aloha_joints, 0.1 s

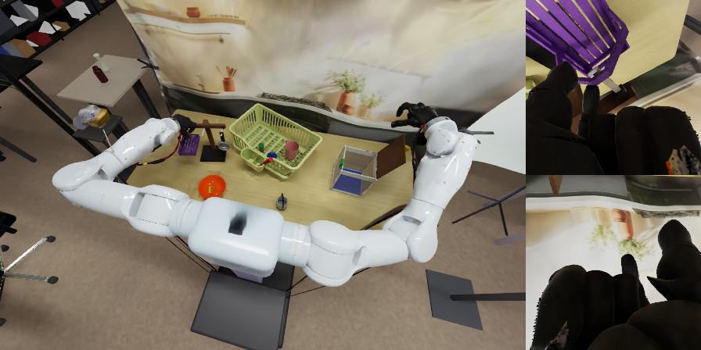R joints -45 -30 80 -72 -16 -13 41, 588 -462 446, 33 73 -60, -93 34 -10, 38, tips 7 -114 210, 6 -171 194, -4 -126 111, 10 -126 101, 20 -115 89. L joints 75 -4 -62 -103 30 6 -21, 479 443 237, 5 -25 -97, 98 22 -1, 19, tips 14 142 194, 18 165 185, -1 135 104, 16 126 89, 28 121 85. Camera -138 -92 1042, 50 12 -86, 24 -97 0
[1.317, -0.068, -1.080, -1.799, 0.516, 0.108, -0.375, 0.21, 0.014, 0.142, 0.194, 0.018, 0.165, 0.185, -0.001, 0.135, 0.104, 0.016, 0.126, 0.089, 0.028, 0.121, 0.085, -0.793, -0.525, 1.400, -1.264, -0.285, -0.233, 0.710, 0.39, 0.007, -0.114, 0.210, 0.006, -0.171, 0.194, -0.004, -0.126, 0.111, 0.010, -0.126, 0.101, 0.020, -0.115, 0.089]

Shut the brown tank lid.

[1.317, -0.068, -1.080, -1.799, 0.516, 0.108, -0.375, 0.24, 0.014, 0.142, 0.194, 0.019, 0.164, 0.184, -0.001, 0.135, 0.104, 0.016, 0.126, 0.089, 0.028, 0.121, 0.085, -0.648, -0.549, 1.344, -1.097, -0.326, -0.353, 0.746, 0.32, 0.010, -0.117, 0.209, 0.008, -0.169, 0.192, -0.004, -0.126, 0.111, 0.010, -0.126, 0.101, 0.020, -0.115, 0.089]
